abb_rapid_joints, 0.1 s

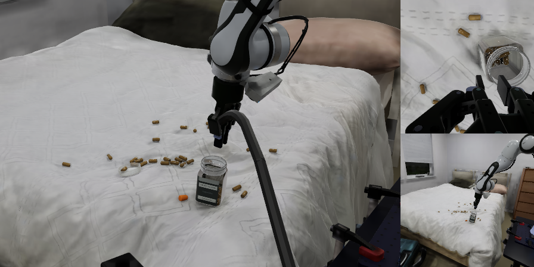R joints 7 24 -12 -128 14 158 -25, 577 -59 153, 13 1 -99, -11 99 -1, 24. Camera -73 971 687, 52 -76 -39, -82 -57 0
MoveAbsJ [6.8,24.1,-12.0,-127.5,14.4,158.4,-25.0], vmax, fine, tool0;
g_MoveTo 24.0;

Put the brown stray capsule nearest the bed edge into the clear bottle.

MoveAbsJ [2.0,23.9,-12.5,-126.4,13.1,154.5,-33.4], vmax, fine, tool0;
g_MoveTo 23.8;
